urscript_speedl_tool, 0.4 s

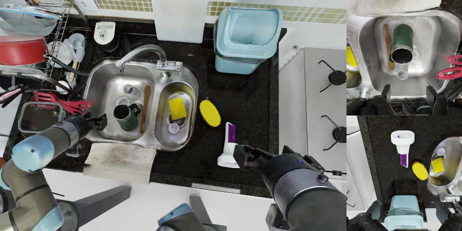R 179 460 38, 7 89 46, -99 0 16, 87. L -340 697 178, 7 85 52, -99 -1 14, 60. Camera 887, -6 97 24, 100 6 0

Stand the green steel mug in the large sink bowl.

speedl(in_tool([0.000, 0.000, 0.000, 0.00, 0.00, 0.00]), a=5) # right
rq_move(0) # right
speedl(in_tool([0.034, 0.125, -0.159, 0.00, -0.02, -0.02]), a=5) # left
rq_move(79) # left
